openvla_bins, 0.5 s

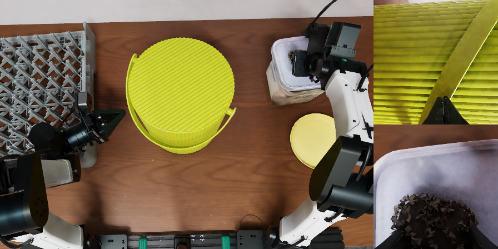R 329 -185 824, -3 -33 94, 100 -3 3, 44. L -174 -29 753, 87 -47 15, -1 -33 -95, 0. Camera 885, 0 -32 -95

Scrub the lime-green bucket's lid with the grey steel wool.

128 128 128 129 127 128 106 128 128 128 128 128 128 0
